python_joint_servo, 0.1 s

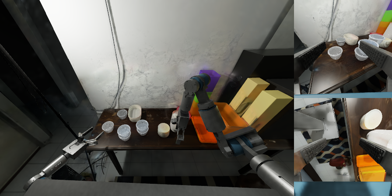R joints 158 -92 -114 -78 35 139 -42, 404 -162 248, 0 0 -100, 99 -17 0, 92. L joints -48 -64 97 -125 2 3 -16, 478 387 191, 92 -32 -24, -33 -94 -1, 93. Torso joints 138. Base. Camera 49 -2 813, 80 5 -60, 4 -100 -2
right.servo_j([2.756, -1.597, -1.998, -1.363, 0.607, 2.422, -0.727])
right.gripper.move(0.092)
left.servo_j([-0.846, -1.116, 1.690, -2.174, 0.038, 0.051, -0.287])
left.gripper.move(0.093)
torso.move(0.138)
base.move(0.000, 0.000, 0.000)

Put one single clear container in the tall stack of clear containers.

base.move(0.010, 0.002, 0.000)
